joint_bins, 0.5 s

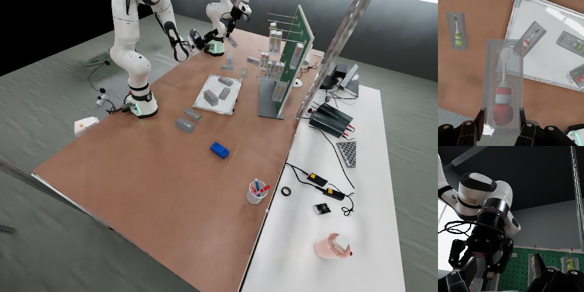R joints 82 15 3 -143 -141 74 151, 232 43 398, 66 52 54, 51 -84 17, 78. L joints -46 -13 0 -126 -21 108 -68, 265 138 356, -29 -22 -93, 50 -87 5, 45. Camera 851 -1152 876, -24 55 -80, 88 47 6

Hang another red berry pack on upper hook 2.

128 129 128 128 128 128 128 222 128 132 135 149 105 114 135 17
